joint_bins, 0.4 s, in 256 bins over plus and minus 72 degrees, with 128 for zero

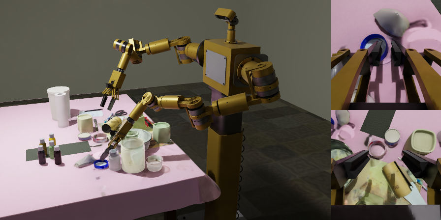R joints -18 52 42 -88 56 94 30, 605 -254 171, 46 19 -87, 35 -94 -2, 68. L joints 20 107 -4 -26 -30 64 -57, 689 85 30, 66 4 -75, -20 -95 -23, 19. Camera 927 1681 861, -32 -88 -34, -94 34 0

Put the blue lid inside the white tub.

128 128 128 128 128 128 128 197 128 133 133 143 122 119 131 0
